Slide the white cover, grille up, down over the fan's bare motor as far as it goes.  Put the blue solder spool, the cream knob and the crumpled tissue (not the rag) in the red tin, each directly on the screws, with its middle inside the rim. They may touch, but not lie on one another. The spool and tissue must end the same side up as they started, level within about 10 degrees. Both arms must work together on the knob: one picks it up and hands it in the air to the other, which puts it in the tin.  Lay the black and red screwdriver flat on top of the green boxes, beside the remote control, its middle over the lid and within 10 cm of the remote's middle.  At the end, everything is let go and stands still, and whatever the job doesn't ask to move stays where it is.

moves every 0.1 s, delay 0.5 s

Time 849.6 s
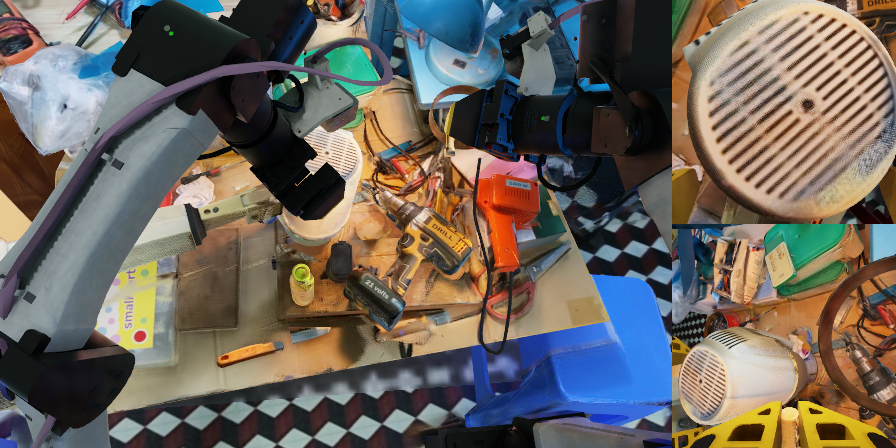C567 R539613334441567546579559516008 L495624324531594515566490426092

R438469478489481524493 L512470489483475463485
R436476478483480525493 L512468486482478462490
R438488484477482523493 L512466483480481462484
R440494486473483521493 L511466480479484461489
R447501492472488518493 L509467475477488462482
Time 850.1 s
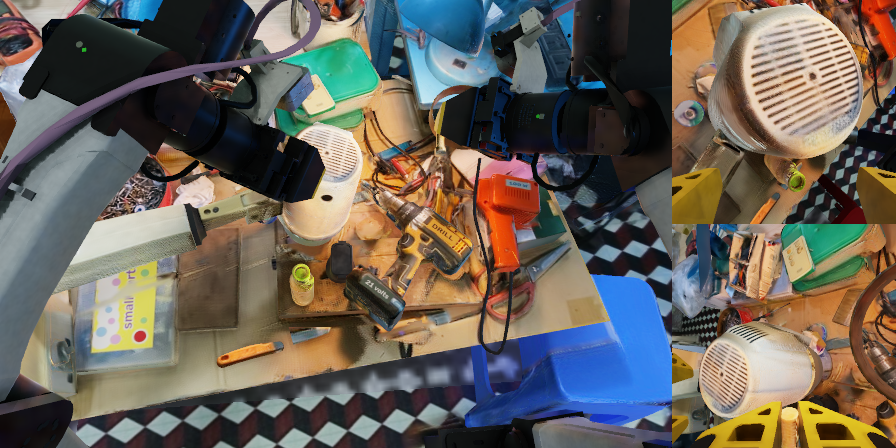C567 R533609332435563542575563520008 L493618320550585517580462453067

R453504497471491515493 L507468472476491462488
R462501493479492510493 L507471481484495471493
R468496488488492507493 L506475489491499481500
R479491488495493506493 L506479498497501488500
R488489492499495505493 L503486499499501493500
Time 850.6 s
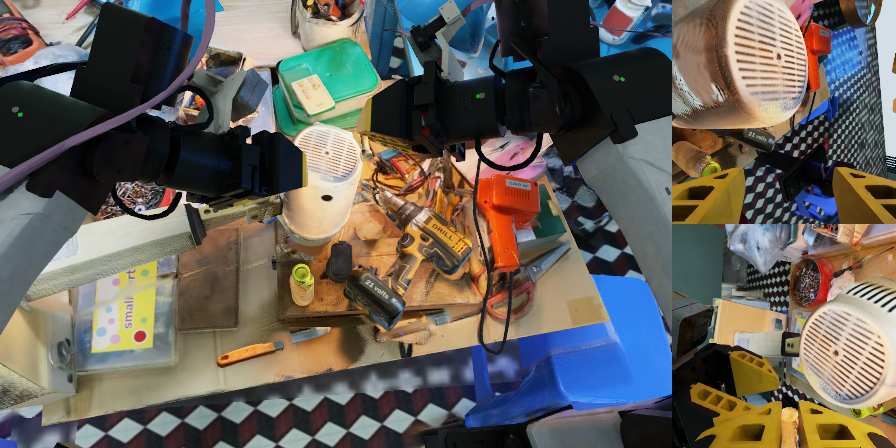C567 R510604325414550513552584516008 L494613313575564517566425489042

R494491498500497504493 L501489500500501495500
R496492500501498503493 L501491500500501496500
R496493500501498503493 L501491500501501496500
R496493500501498503493 L500491500501500496500
R496493500501498503493 L500492500501500496500
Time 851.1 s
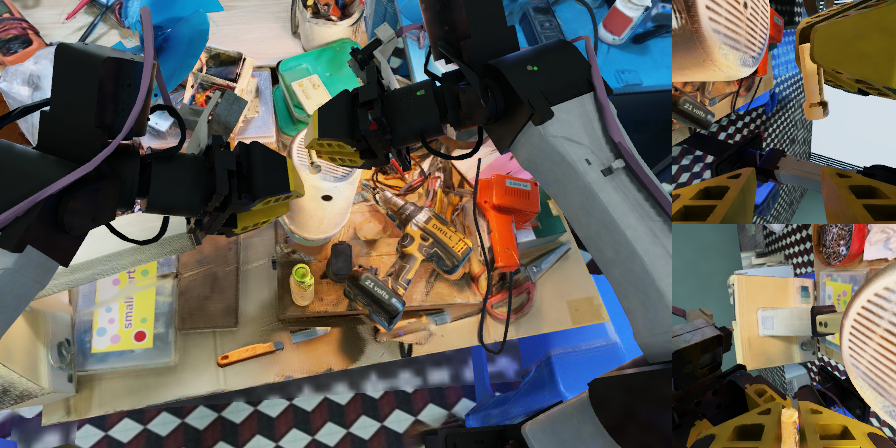C567 R497608322411544496545590499008 L496607307588546513545411508033

R496493500501498503493 L500492499501501497500
R496493500501498503493 L500493499501501497500
R496493500501498503493 L500493498501501497500
R496493500501498503493 L500493498501501497500
R496493500502498503493 L500493499501501497500
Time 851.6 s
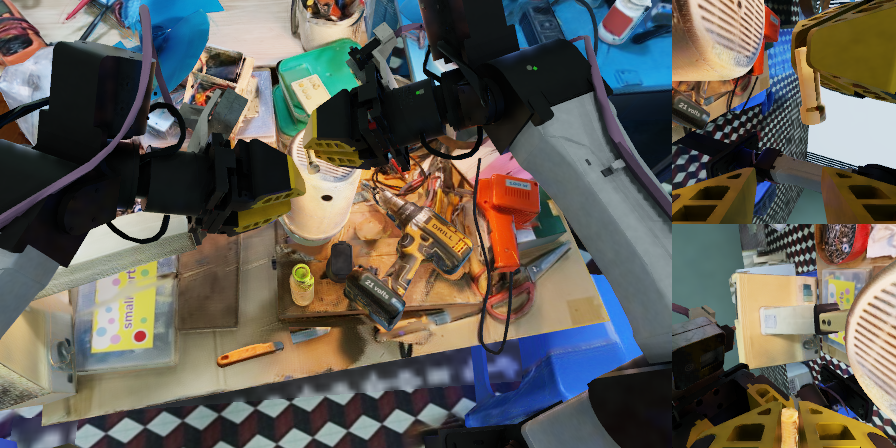C567 R497607322410544496544590499008 L496607307589545513544411508033

R496493500502497503493 L500493498501501497500
R496493499502497503493 L500493498501501497500
R496494499501497503493 L500493498501501497500
R496494499501497503493 L500493499501501497500
R496494499501497503493 L500493498501501497500
R496494499501498503493 L499494499
R496495499501498503493 L499494499
R496495499501498503493 L499494499
R496495499501497503493 L499495499
R497496499501497502493 L499495499
R497496498501497502493 L499495499
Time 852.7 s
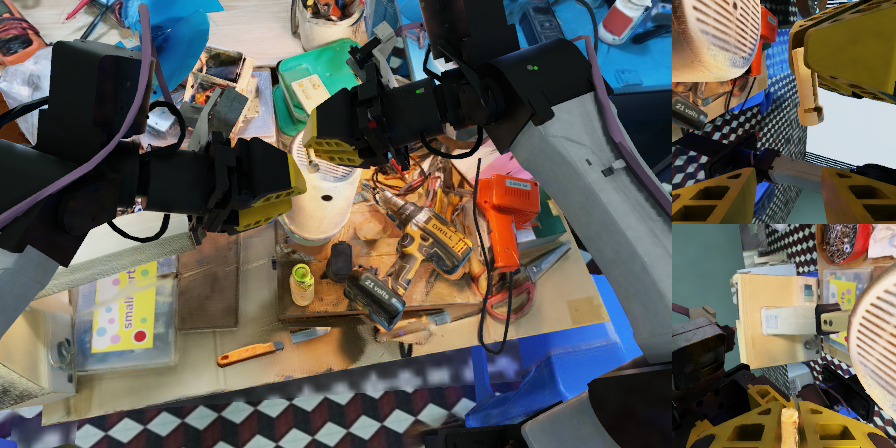C567 R497607322410544496544590499008 L496606307589544513543410508033

R497496498501497502493 L500495499
R497496498501497502493 L500495499
R497496498501497502493 L500495499
R497496498501497502493 L499496498
R497497499501498502493 L499496498
R497499499 L499496498
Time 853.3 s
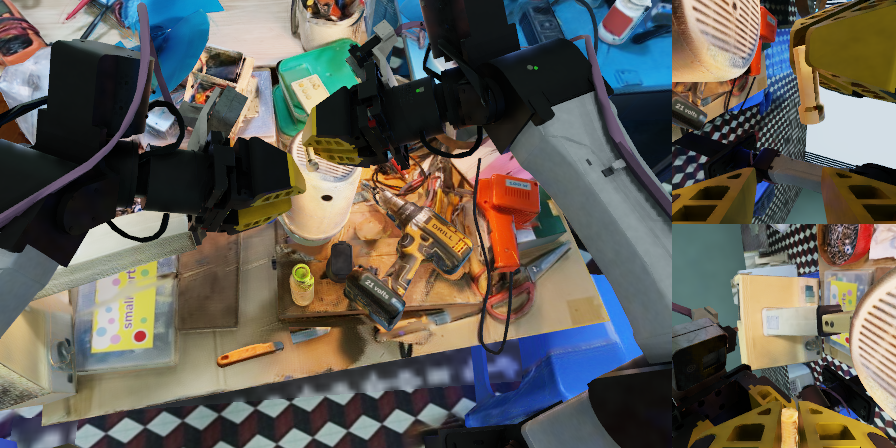C567 R497606322410543496543590499008 L496606307589544513543410508033

R498501500 L499496498
R498501500 L499496498
R498501500 L500497499
R498501500 L500498499
R498501500
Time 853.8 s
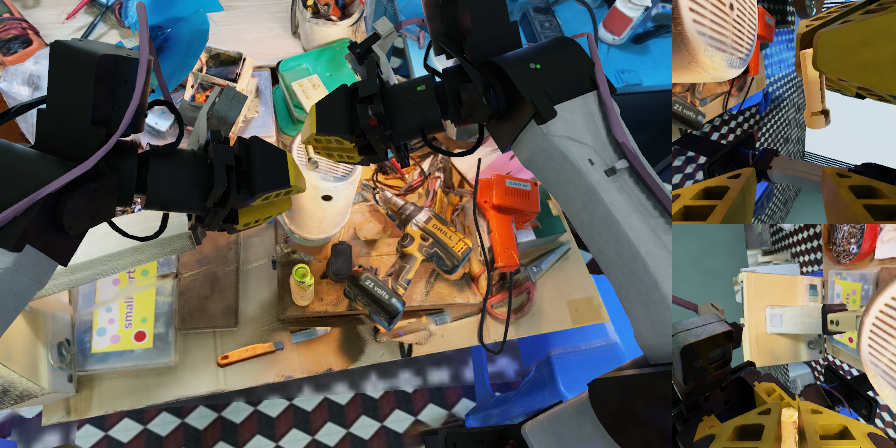C567 R497605322409542495542591500008 L496606307589543513542410508033

R498501500
R498501500
R498501501
R499502501
R499502502
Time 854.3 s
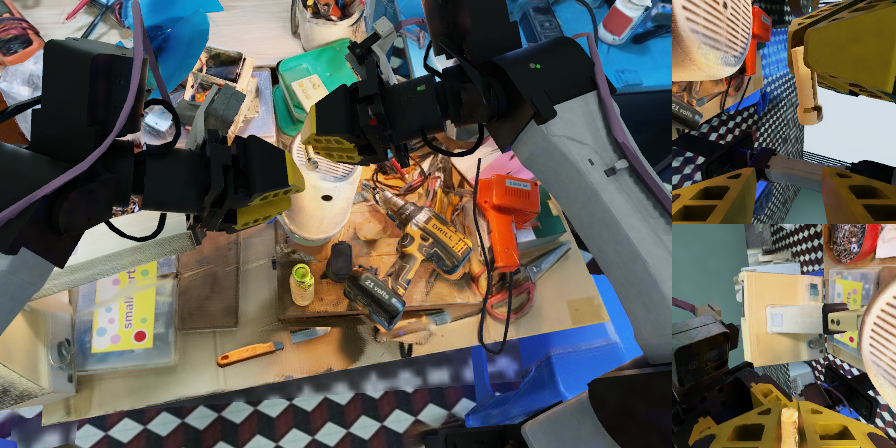C567 R497605322409542495542591500008 L496605307590542513541409507033

R499502502
R500502501
R500502501 L500500501
R500502501 L500500502
R496502498499498500493 L500497502500500499500
R492502494499497500493 L500495502
R489502490500496500493 L500496502
R489500488500495500493 L501497502
R490499489500496500493 L501498502
R491500490500497500493 L501498502
R493500492500497500493 L501499502
R495500494 L501500502500500501500
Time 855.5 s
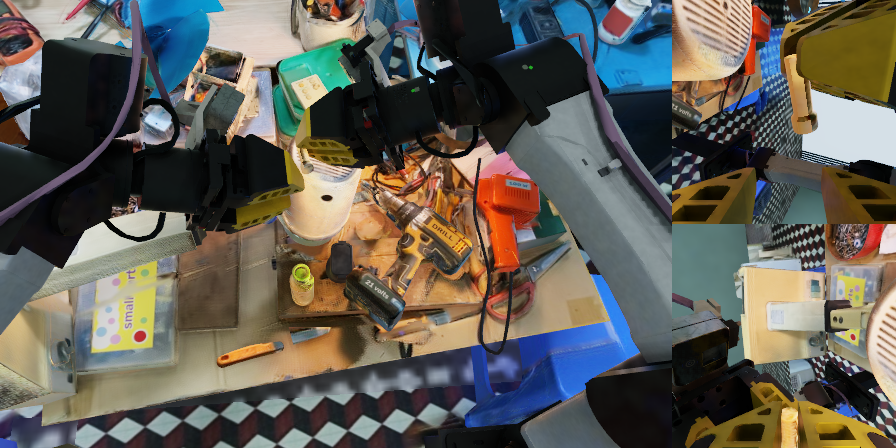C567 R495605320409542493542591501008 L496605307590542513541409507033

R498500498 L501500502
L501500502
hold
L501500502
hold
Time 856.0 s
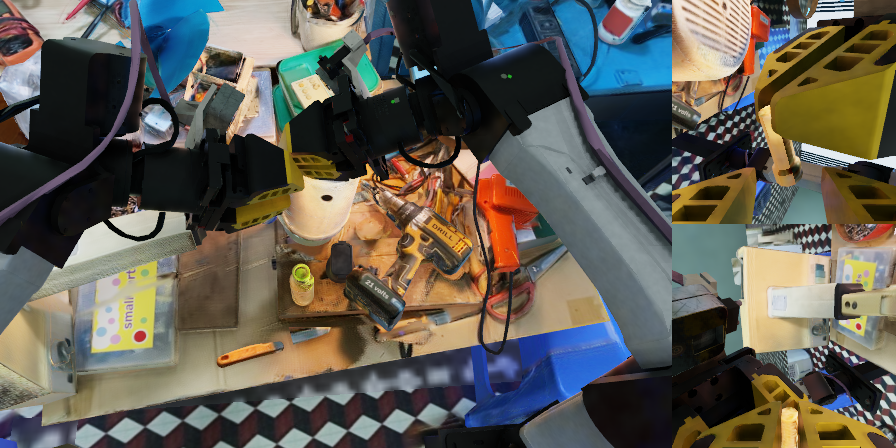C567 R491605316410542488541591503008 L496605307590541513541409507033

hold
L501502502
L501503501
L500503501
L500502501
L500502501
L500502501
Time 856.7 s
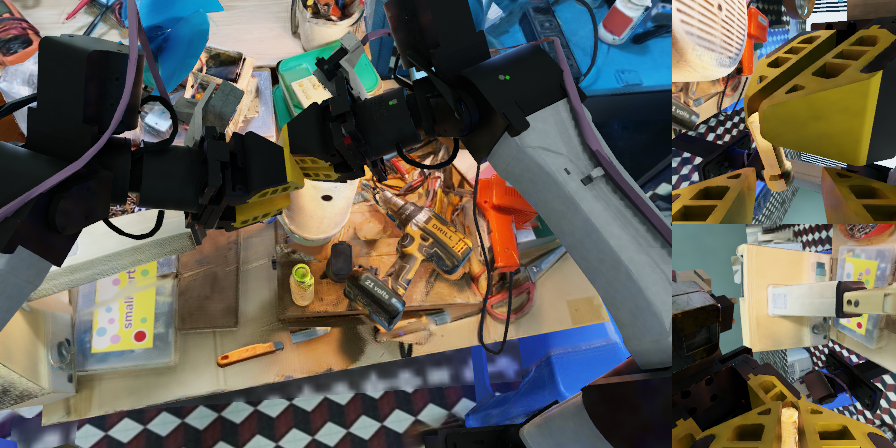C567 R490605315410542487541591504008 L496604307590541513541409507033

hold
hold
hold
hold
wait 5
L500500500500500500468
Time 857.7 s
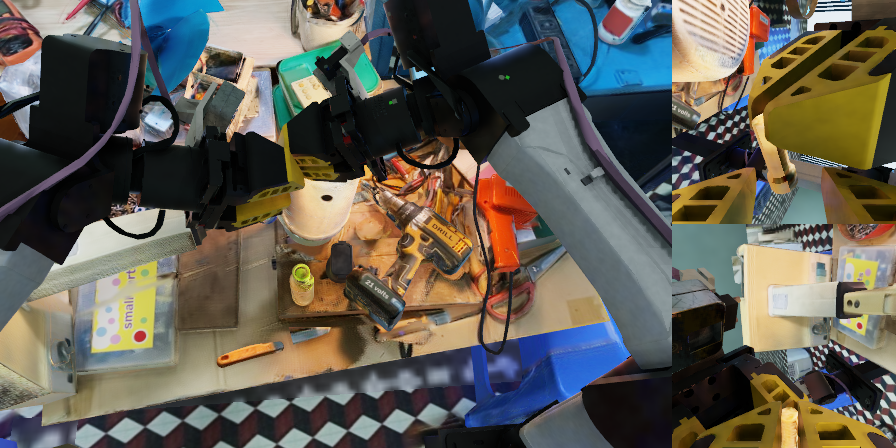C567 R490605316410541487541591504008 L496604307590542513541409507033

L501500500500500500468
L501499500500500500487
L501498500501501499490
L501498500501500499490
L501498500501500499490
L501498500
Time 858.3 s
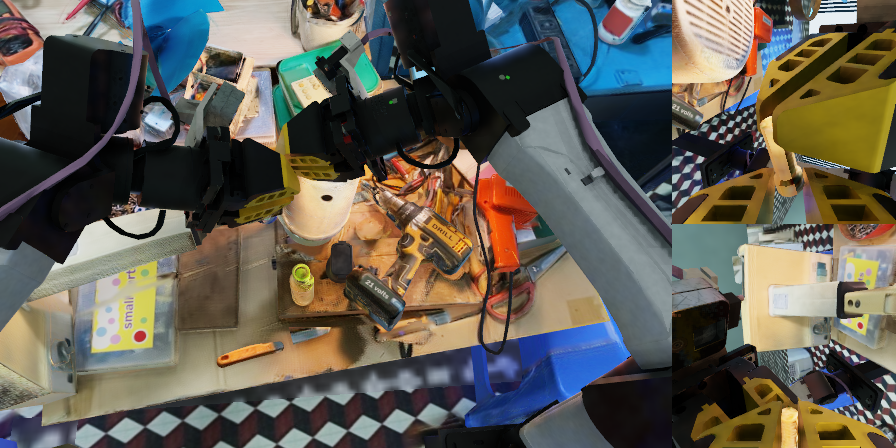C567 R490605316410541487541591504008 L496605308590542513542409508013

hold
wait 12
L500498500
L500498499
L501498499
L501498499
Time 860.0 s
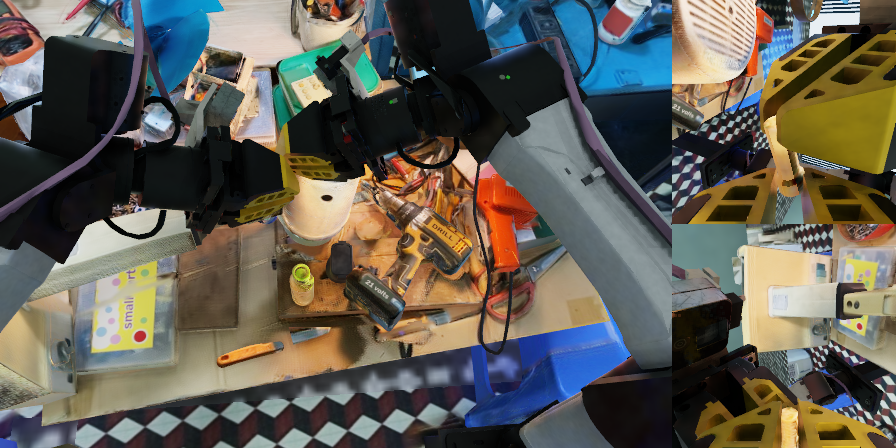C567 R490605316410541488541591504008 L496605308590543513542410508012

L500498499
L500498500
L500498500
L500498500
L500498500
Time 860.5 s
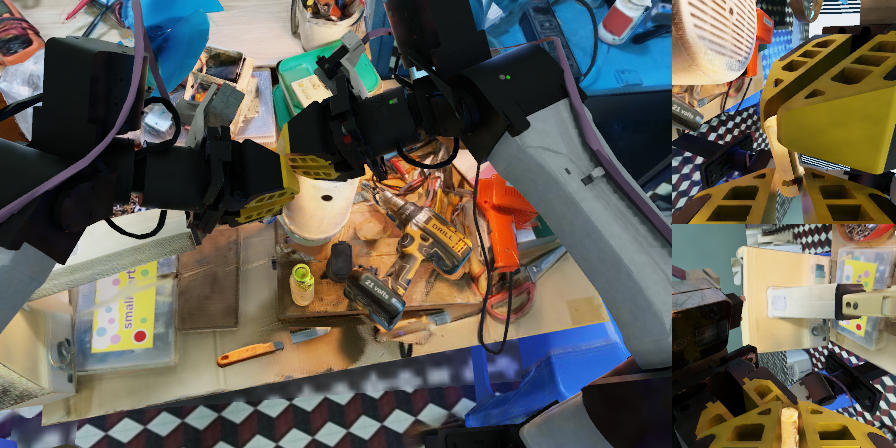C567 R490605316410542488542591504008 L496605308590542513541409509012

L500498500
L500498499
R500500499500499500520 L500498499
R500500498500499500520 L500498499
R500500499500499500516 L500498499
L499501497
L499502497
L499502497
L496500491
L493499484
R509498510501503501500 L483502489504501505490
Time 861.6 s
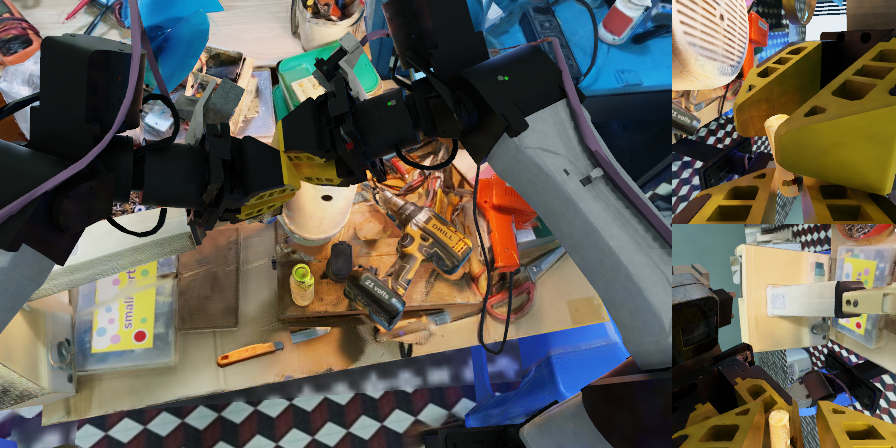C567 R490606315410542487542591504026 L496604308590541514540409506012

R517498520501507501500 L473508497509501510490
R527500531503512499500 L463522519521502519490
R536501538503515498500 L457533536530503527490
R543495528515515495500 L455544546535507535490
R547489514526513491500 L453556547534510540490
R555484504535514486509 L447559544531514544490
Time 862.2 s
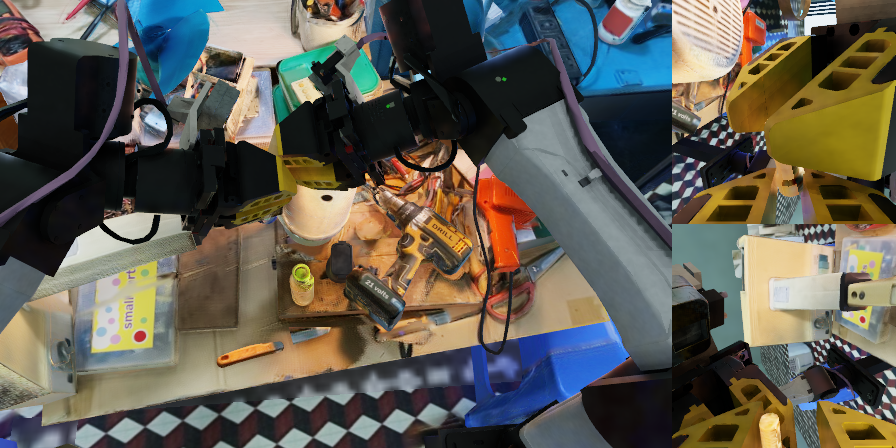C567 R490605314410540485540591503026 L495603307590541515541409502011

R561479500540515482509 L442556540530518547490
R567484500540517478511 L437553535527522549490
R571493504537520474506 L434553529523525550490
R575502503532522470509 L431554521516529551490
R577505502529523468506 L429555516511532551490
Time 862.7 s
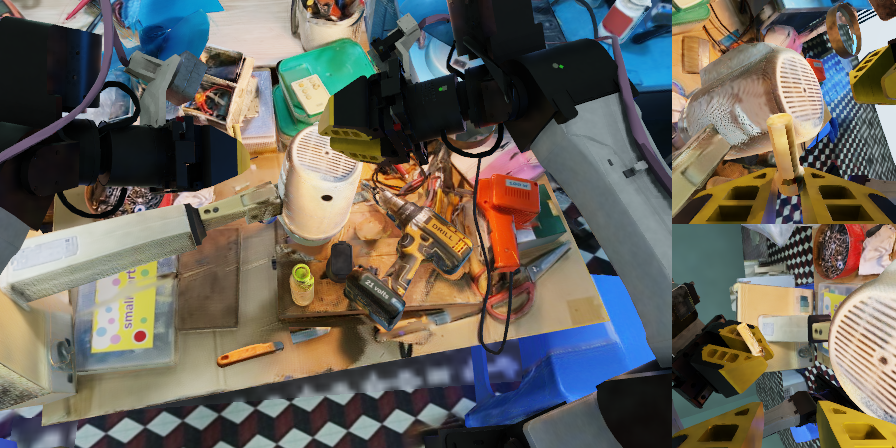C567 R504606324411545504545589506028 L480613322576557532565433465011

R580505497527524466509 L427555508504535550490
R583504492525524465506 L426556500498537549490
R584503486522525463509 L426556489490540546490
R585503482519526462506 L427555481484543544490
R575503481515523465507 L431553472478543539490
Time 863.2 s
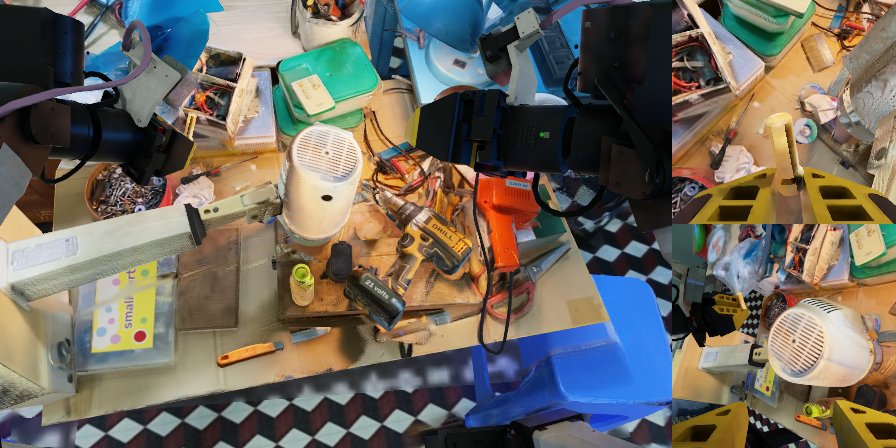C567 R529600321428555542569566531044 L458631337547578541573492432011

R566503481511522469500 L435550466474543535490
R545501489507515478500 L455546468477532524490
R528499496504510486500 L472543472481521515490
R518496501503507492500 L486531476485512508490
R513498503502506496500 L493524479487506504490
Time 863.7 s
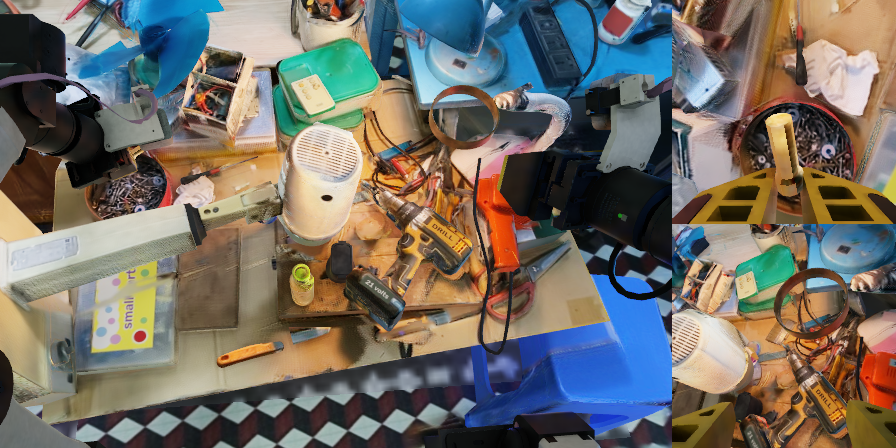C567 R557602314468560573595524522057 L432649341514594531531525408011

R511496503503506497500 L494517482489503502490
R510496502503506498500 L496515481489501502490
R509496502503505498500 L496516480488500501490
R509495502503505498500 L496516479487499501490
R509495502503505499500 L497515479488499500490
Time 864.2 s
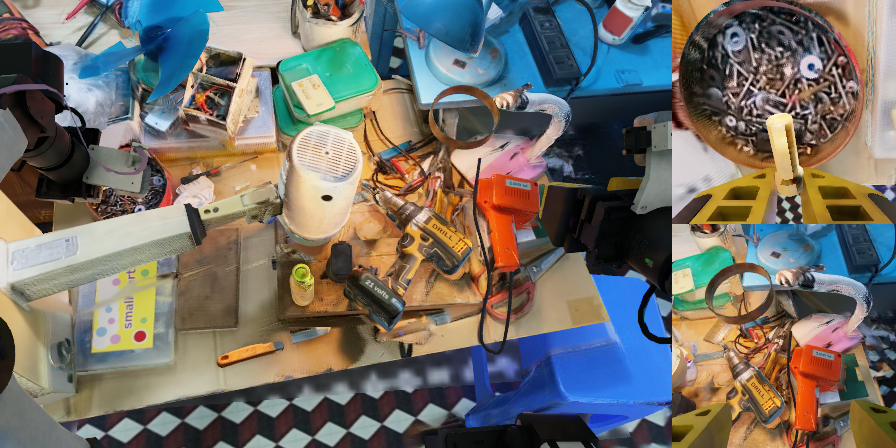C567 R568603310488560579599503513059 L419661336497598517495517402011

R509495502503505499500 L497515479487499500490
R509495502503505499500 L497515479487499500491
R508495502503505499500 L497515479487499500491
R508495502503505499500 L497515479488499500491
R508495502503505499500 L497515478488498500491
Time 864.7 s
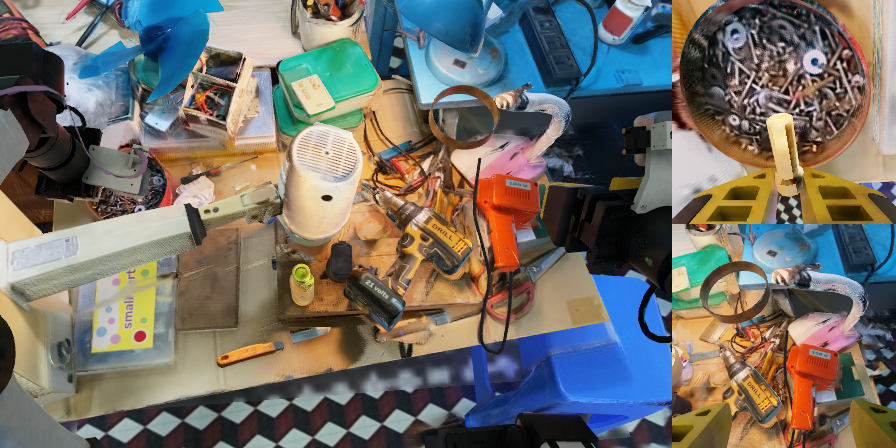C567 R569603310489560579599502512059 L418661337496598518492518402011

R508495502503505499500 L497513480489498500491
R508495502503505499500 L498511480489498500491
R507495502503504499500 L498511480489499500491
R506495502503504499500 L498511480489499500491
R506495502503504499500 L498511480489499500491
R506495502503504499500 L498511480489499500491
R506495502503504500500 L498511481489499500491
R506495502503504500500 L498510482490499500491
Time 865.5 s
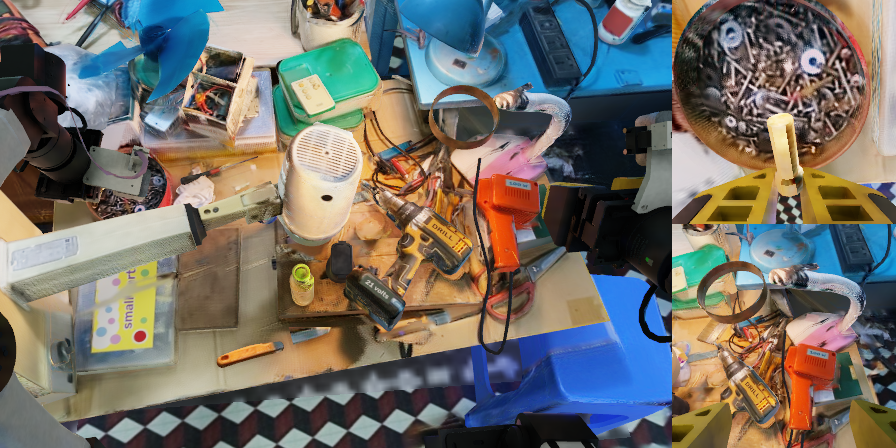C567 R569603310490560579599501512059 L418662337495598517492517402011

R506495502503503500500 L499507484492499500491
R505495502503503500500 L499506485493499500491
R505495502503503500500 L499506486493499500491
R505495502503503500500 L499506486493499500491
R505495502503503500500 L499506486493499500491
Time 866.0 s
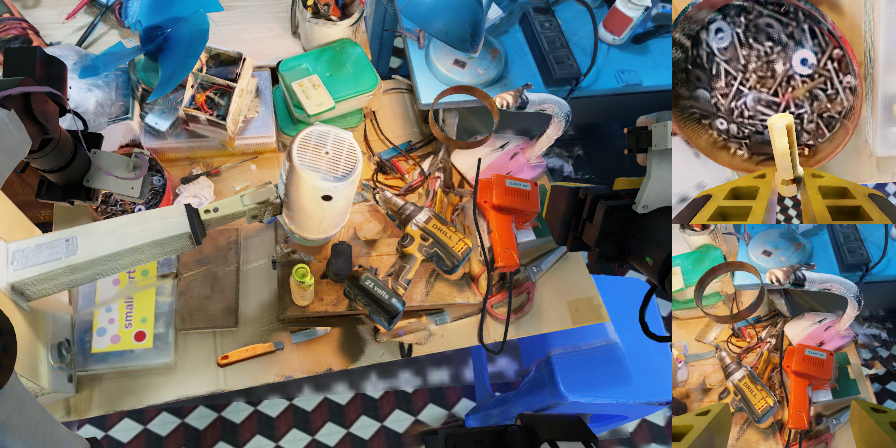C567 R569603310491560579599501511059 L418663336495599515492514401011

R505495502503503499500 L499513485492499500491
R504495502503503499500 L498520485492498500491
R504495502503503500500 L498524486492498500491
R505495502503503500500 L498524488493498500491
R505495502503503500500 L498519492496499500491
R504495502503503500500 L498516494497499500491
R504495502503503500500 L498511495
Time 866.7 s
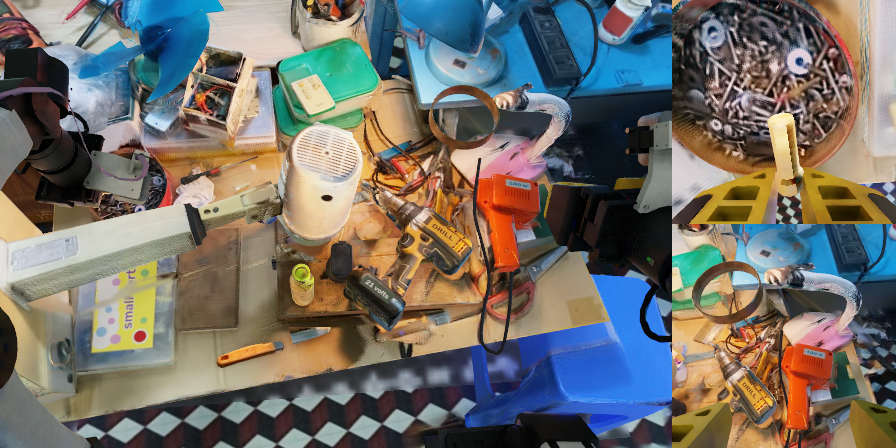C567 R570603310491560580599501510059 L418664335495599513492513401011

R505495502503503500500 L498508496
R505495502503503500500 L499506495497499500514
R504495502503503500500 L499506494497499500513
R504495502503503500500 L499505493496499500511
R505495502503503500500 L499505493496499500500
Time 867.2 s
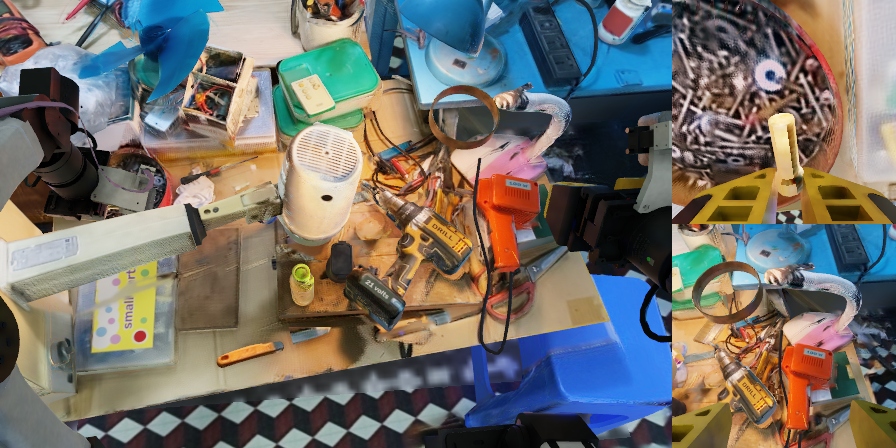C567 R570603310491560580599501510059 L417671332495599509492508401011

R505495502503503500500 L499505492496499500500
R504495502503503500500 L499505492496499500500
R504495502503503500500 L500495493497499500500
R505495502503503500500 L501485493497499499500
R505495502503503500500 L504472496498498499500
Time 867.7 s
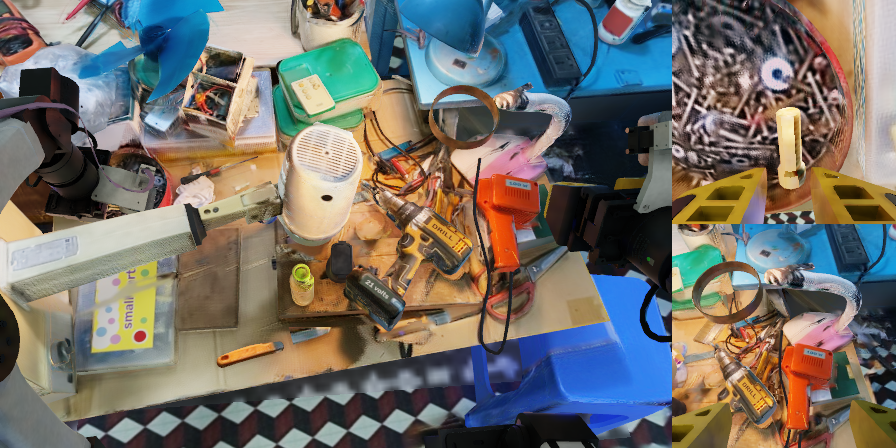C567 R570603310491560580599501510059 L417672333495599510493509401022

R505495502503503500500 L507460500501497499500
R504495502503503500500 L527467515510491496500
R504495502503503500500 L548478525518485493500
R504495502503503499500 L567486532524480488500
R505495502503503500500 L576490537528476484500
R505495502503503500500 L573495536527471478506
R505495502503503500500 L569499535526467475506
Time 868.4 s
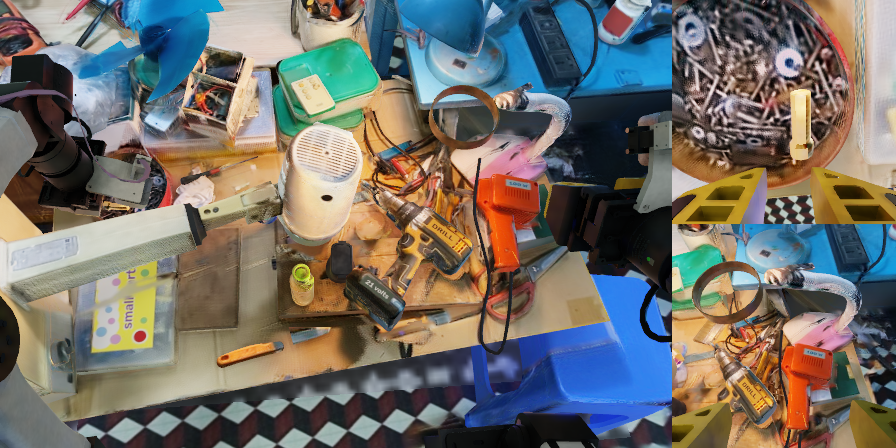C567 R570603310491560580599501510059 L417666335494599511494511401022

R504495502503503500500 L551504528521471477500
R504495502503503500500 L536506522517478481500
R504495502503503500500 L519498518513485487500
R505495502503503500500 L509492515509491491500
R505495502503503500500 L507489512507495494500
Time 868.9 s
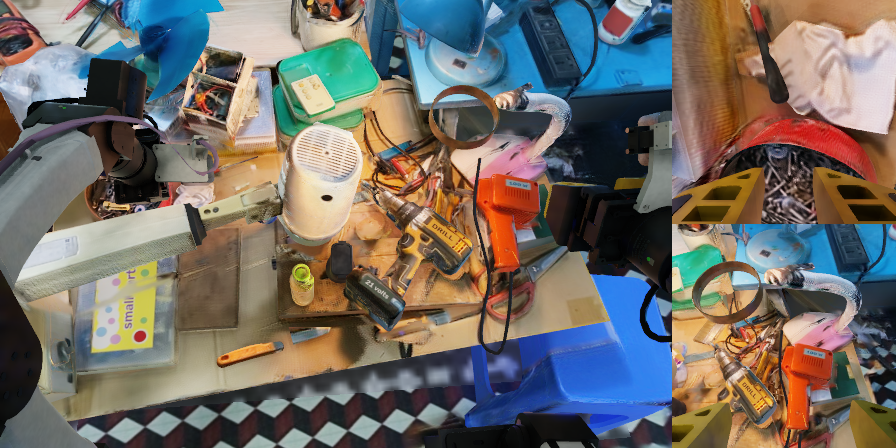C567 R570603310491560580599501510059 L441668344500594533518532407026

R504495502503502500500 L506490507505497496500
R503495502503502500500 L506492505503498497500
R503495502503502500500 L506493503503499497500
R503495502503502500500 L505493503502499497500
R503495502503502500500 L505493503502499498500
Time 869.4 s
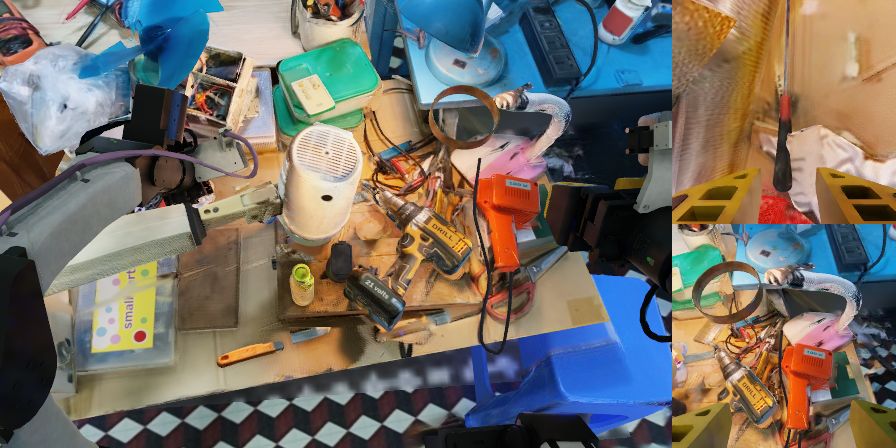C567 R570603310491560580599501510059 L452672349505589546541540418028

R503495502503502500500 L506493502502500498500
R503495502503502500500 L506493502502500498500
R503495502503502500500 L505493502502500498500
R503495502503502500500 L505493502502500498500
R503495501503502500500 L505493503502500498500
R502496501503502500500 L505493502502500498500
R502497501 L505493502502500498500
R501499501 L505493502502500498500
R501499501 L505493502502500498500
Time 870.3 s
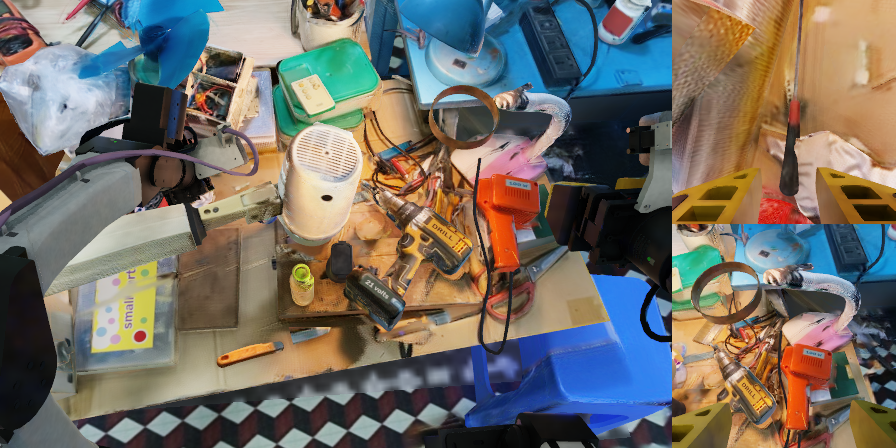C567 R570603310492560580599501510059 L452671350506588548543541420028

L505493502502500498500
L505493502502500498500
L504494502502500498500
L503493503
L503494503
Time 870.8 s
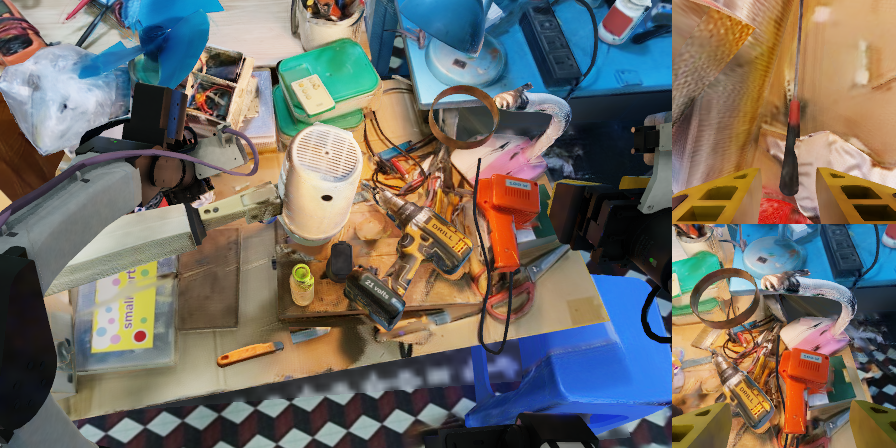C567 R571602310493558581600500509059 L452671350506588548543541420028

L503494502
L502494502
L502494502
L505499508502499504500
L508503515502497510500
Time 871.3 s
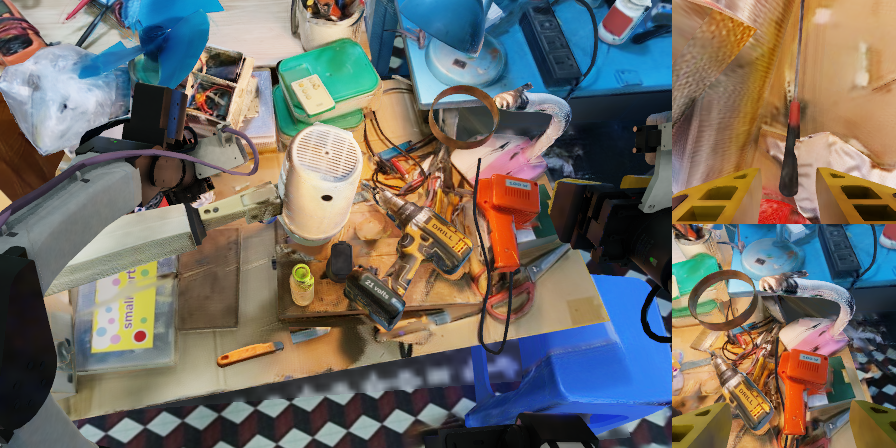C567 R571602310493558581600500508059 L452671350506588548544541420028

L509508520501496515500
L508515521499495518500
L500522513498494516500
L495524507498494513500
L492523502498495509500
L493522503500496506500
L495522502500498504500
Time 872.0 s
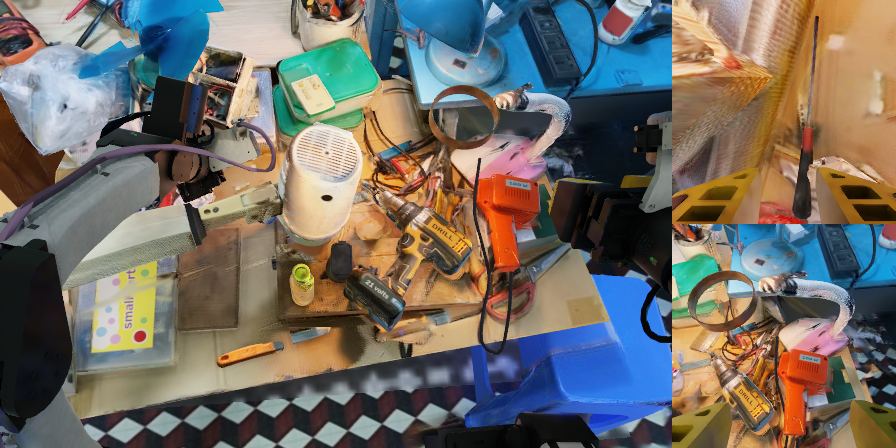C567 R571602310493557582600500508059 L456671354500586550541546421028

L497525500500498504500
L497524499499499503500
L497520499499499503500
L497516498499499503473
L497516498499499503473
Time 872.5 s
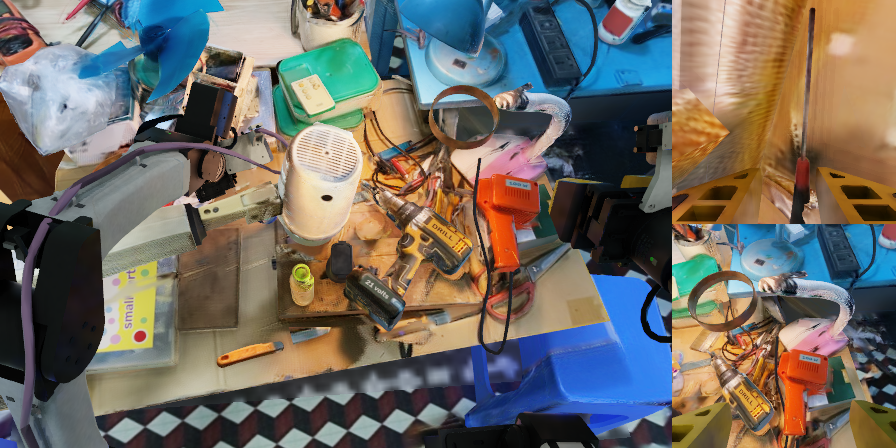C567 R571602310493557582600500508059 L456678356489587548539548422028

L496515497498499503489
L496514497498499503494
L496514497498499503494
L496514497498499503494
L496505497498499503494
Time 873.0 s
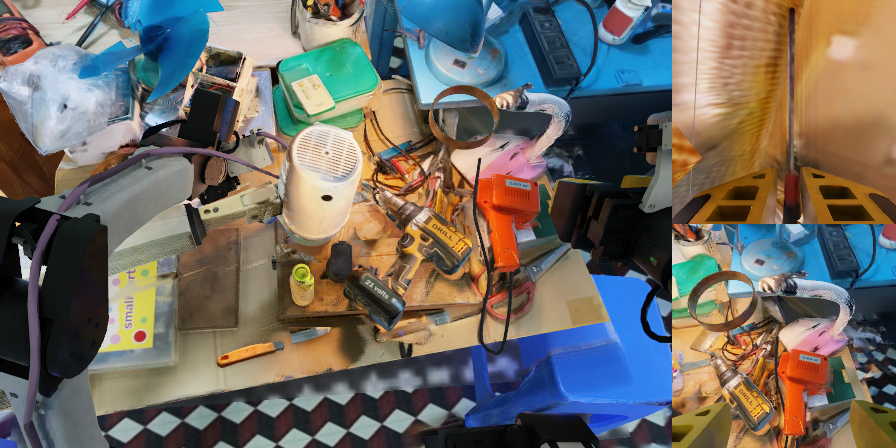C567 R571602310493557582600500508059 L456681357489586550539550422010

L497497497497499503494
L497488495497501501494
L498478494497502500494
L502468489498509494494
L506456485499516489494
L514440481497506482494
L519433476492493478494
L530430484492480475494
L536427493494470472494
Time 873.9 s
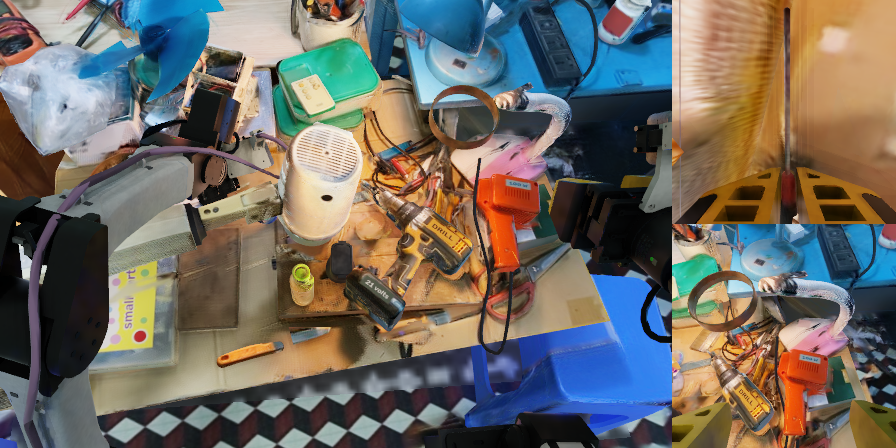C567 R571602310493557582600500508059 L456681356489588547538547421007

L539434504498463470494
L540443512499459469494
L537460522500455468494
L534475530499454467494
L532489533499454466494
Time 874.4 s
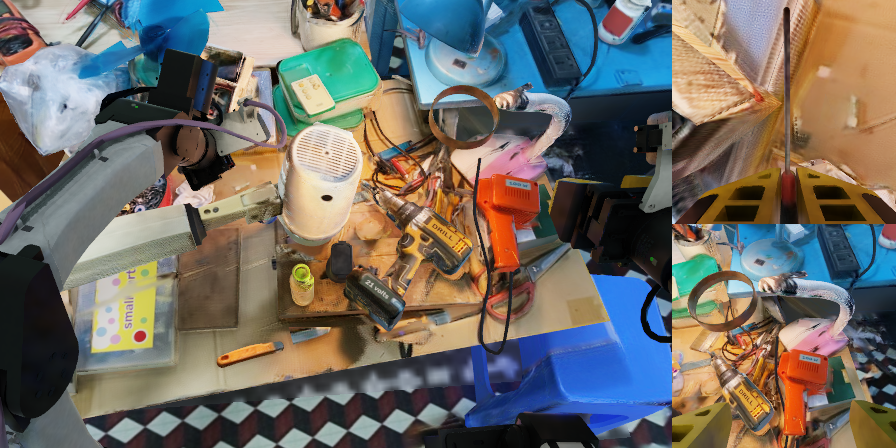C567 R571602310493557582600500508059 L462660353506589545551536422007

L531492534500455466494
L530490533501457466494
L531485534504459465494
L533485533504461464494
L534487532504462463494
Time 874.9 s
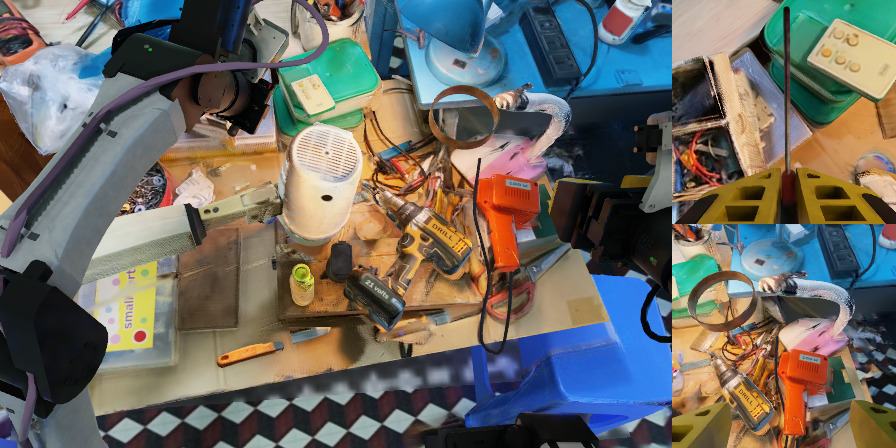C567 R571602310493557582600500508059 L478638363516581556590511459007

L538492531503463461494
L540497528502463459494
L541501525500465458494
L540502523500466457494
L528508517499473468494
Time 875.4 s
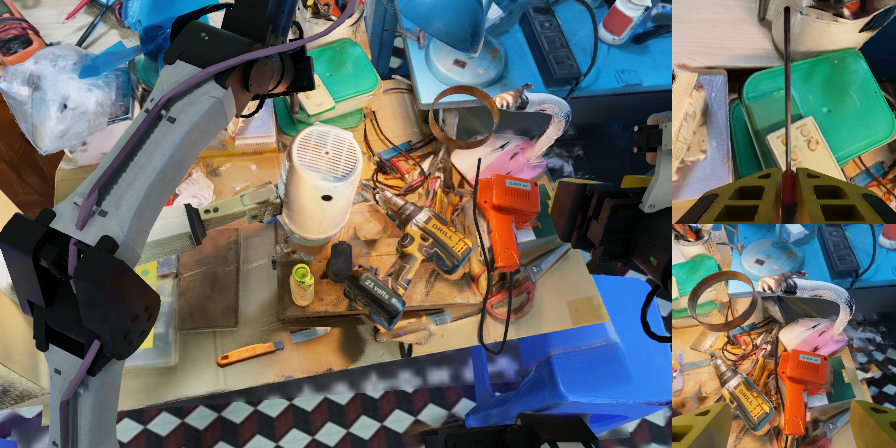C567 R571602310493557582600500508059 L492637375519574565596471505007

L515514512498480478494
L504508509499487488494
L500501508501491494494
L499498507502494497494
L499498507503496499494
